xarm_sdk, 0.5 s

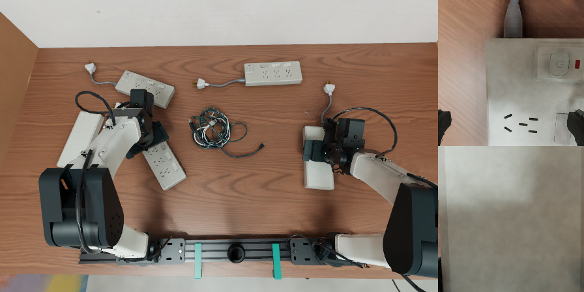R 313 -282 26, 42 1 -91, -8 -100 -5, 92. L 328 294 64, 10 25 -96, 53 -83 -16, 92. Camera 75 31 788, 32 3 -95, 0 -100 -3
right.set_servo_cartesian([313.4, -282.2, 25.6, -177.1, -24.9, -6.0])
right.set_gripper_position(844)
left.set_servo_cartesian([328.5, 293.7, 63.6, -170.7, -12.4, 30.3])
left.set_gripper_position(842)

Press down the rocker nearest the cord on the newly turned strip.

right.set_servo_cartesian([312.9, -282.4, 24.7, -176.8, -24.5, -6.1])
right.set_gripper_position(850)
left.set_servo_cartesian([322.0, 293.7, 58.8, -169.7, -11.9, 30.1])
left.set_gripper_position(850)
